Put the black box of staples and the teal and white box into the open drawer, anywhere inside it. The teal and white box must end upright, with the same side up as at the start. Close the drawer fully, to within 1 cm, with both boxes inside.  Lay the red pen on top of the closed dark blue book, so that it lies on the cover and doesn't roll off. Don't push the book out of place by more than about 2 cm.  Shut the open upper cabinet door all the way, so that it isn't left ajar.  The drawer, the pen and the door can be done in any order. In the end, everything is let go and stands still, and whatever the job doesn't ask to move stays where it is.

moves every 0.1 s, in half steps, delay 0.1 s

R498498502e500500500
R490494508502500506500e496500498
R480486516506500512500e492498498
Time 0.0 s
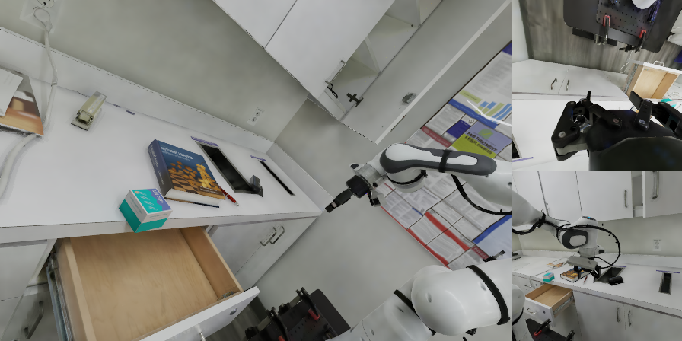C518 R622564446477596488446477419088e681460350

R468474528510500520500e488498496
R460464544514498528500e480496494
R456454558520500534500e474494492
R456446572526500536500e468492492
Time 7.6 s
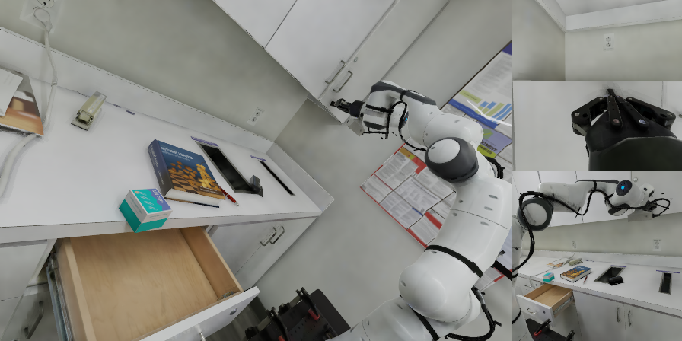C518 R599478567446530578418500443000e646472404

R476496514
R476498514
R476498514
R476498514
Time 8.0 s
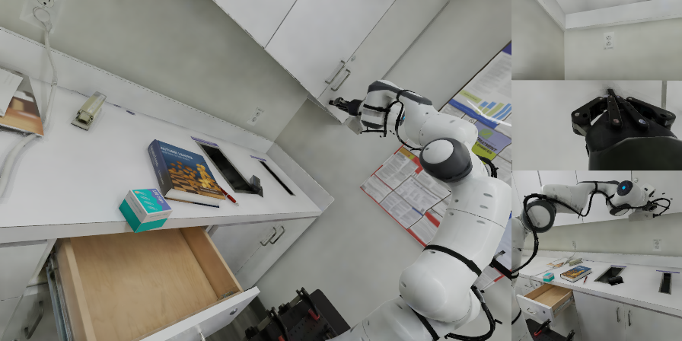C518 R597478569446530578418500443000e645474406

R480498510
R484498506
R484498504
R484498502
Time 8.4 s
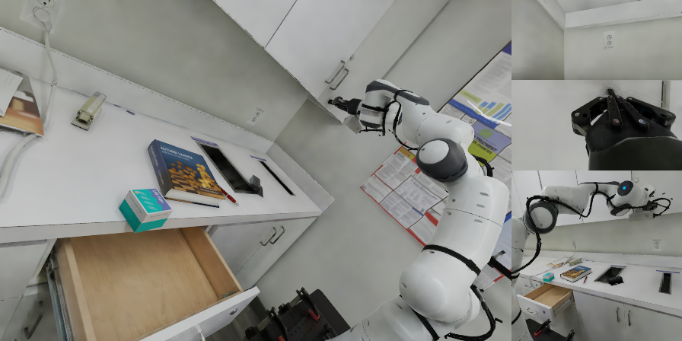C518 R596477570446530579417500444000e644475407

R484500502
R484500502
R482500502
R482500502
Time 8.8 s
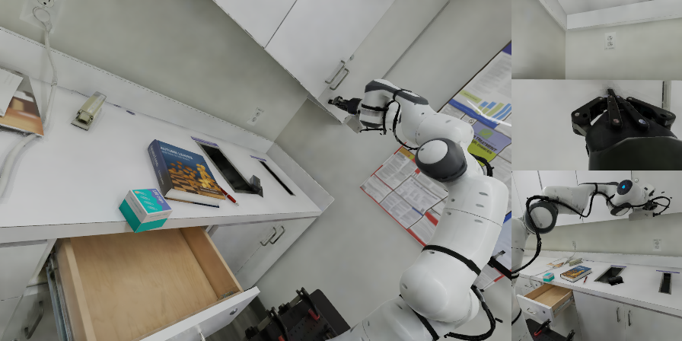C518 R596477570447531579417500444000e644474406

R496502488
R510506474
R532518448
R554530420
R548572394484504494540
R530606370468510488540
R494638362454516484540
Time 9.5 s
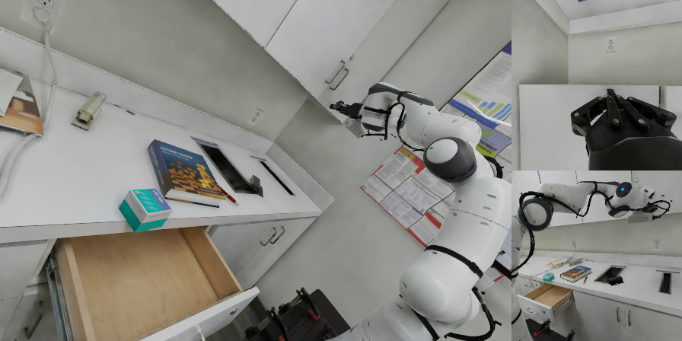C518 R602484565449535579416499446012e645471401

R468660362446520484540
R458670366442522484540
R460672374442524486540
R470670380442526486540
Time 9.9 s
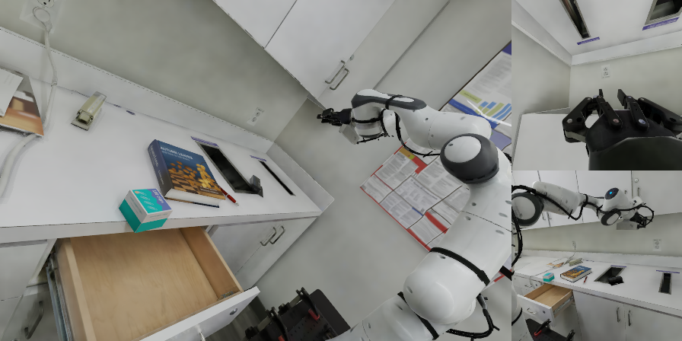C518 R593507551461559571411495456049e644467393

R474668382442526486538
R476666382440526486529
R474662386440526486520
R472662392440526484510
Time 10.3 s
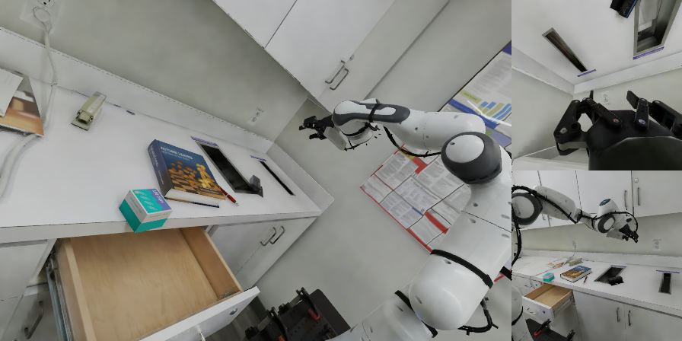C518 R586529539473577558406492467082e641466391

R470664400442526484500
R468664406442526482500
R466660414444526480500
R466652422446526480500
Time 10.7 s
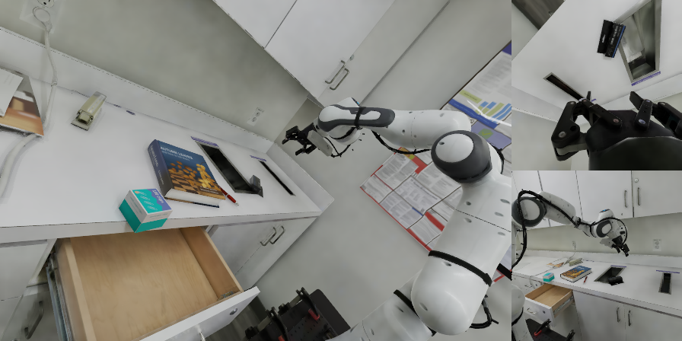C518 R578556522486594532402491482088e633470394

R466644426448524480500
R472624438454522484500
R472606444458520488500
R476576456468516492500
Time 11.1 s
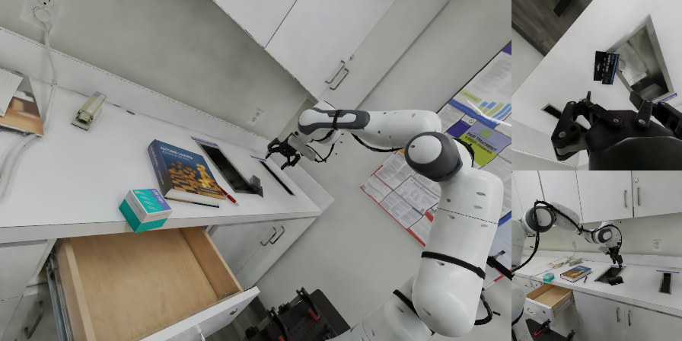C518 R573577513498599511400499493088e625478400

R480552462474514496500
R488526472482510498500
R494508476486508502500
R498498478488506502500
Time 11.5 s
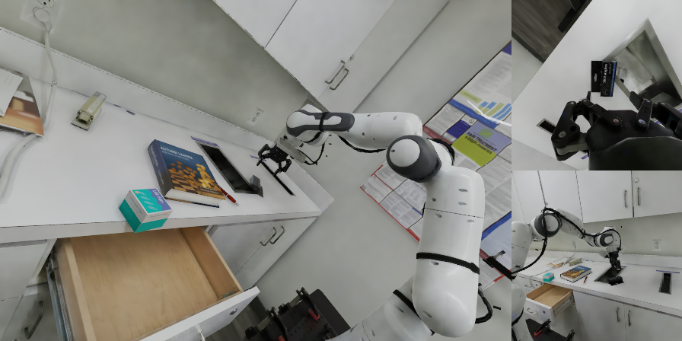C518 R570585511501600505400502497088e620484404

R502494478490504504500
R502494478490504504500
R504496478490504504500
R506496480492504502500
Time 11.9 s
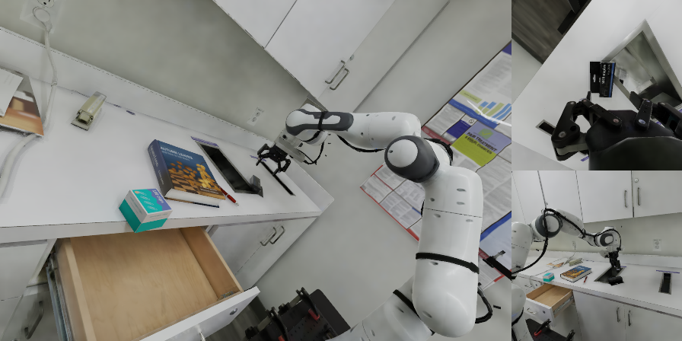C518 R570585510501600502400501498088e620484404

R504494486494502502500
R502494490
R500494492
R500494494
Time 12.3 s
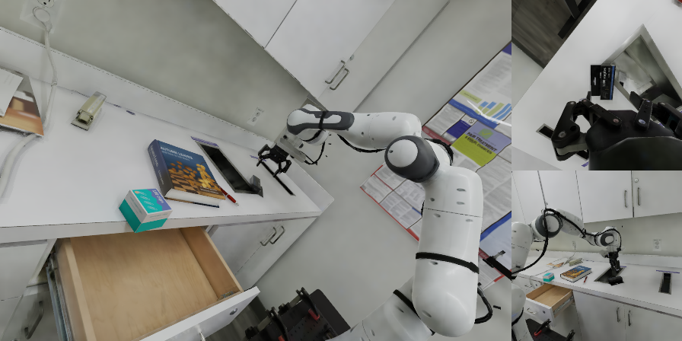C518 R571584509500600500400500499088e621484405

R500496494
R502498496
R502502496
R504504496
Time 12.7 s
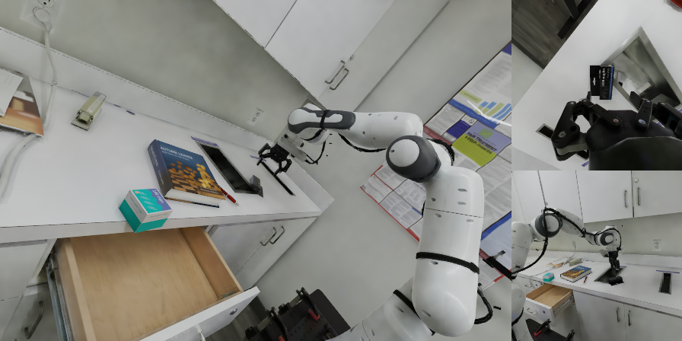C518 R570583509500600500400500499088e621484404

R504504498
R502502498
hold
hold
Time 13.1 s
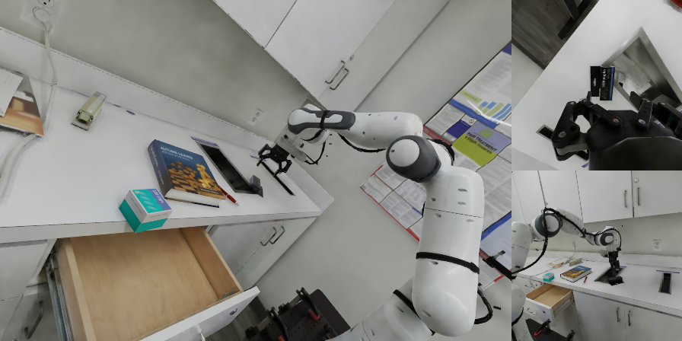C518 R571584508500600499400500499088e621483404

hold
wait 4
R500518504502500500487
R498534504502500500487
R496556506502498500489
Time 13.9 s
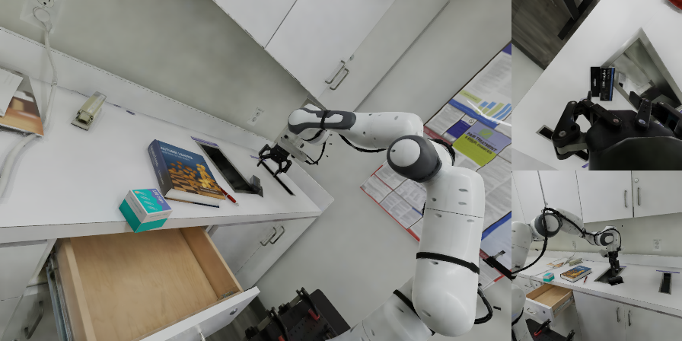C518 R571585507500600499400500499076e621484404

R494572510
R494580514
R494580516
R494570518
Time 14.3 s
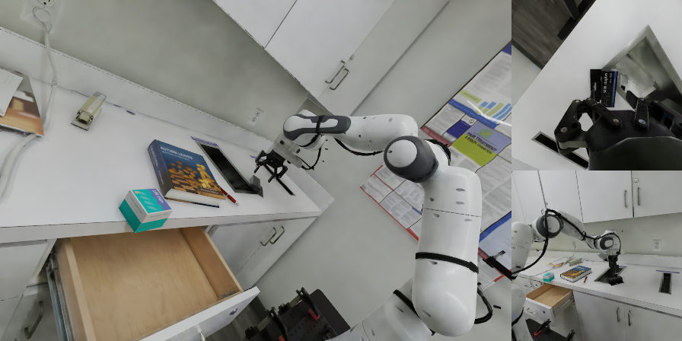C518 R571594507501600499400501499075e620485405

R494558518
R492548518
R492542516
R494530516
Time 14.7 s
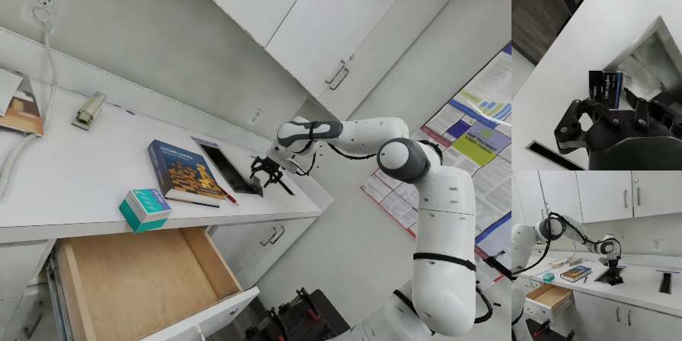C518 R571600507501600499400501500075e618488407

R494522516
R494516516502498502460
R494512516502496502460
R494512516502496502460
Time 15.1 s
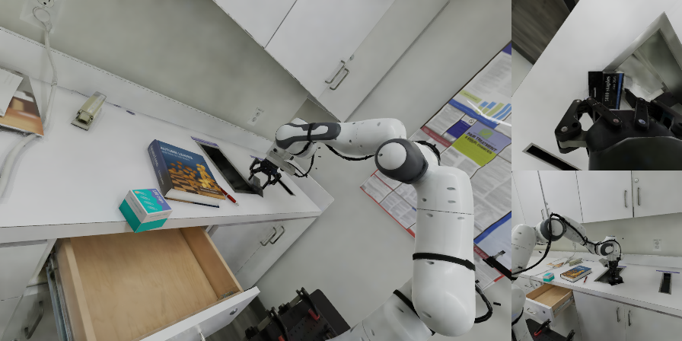C518 R571602507501600499400501500068e618489407

R494512516502496502460
R496512516502498502460
R496508514502498502460
R496508512502498500460
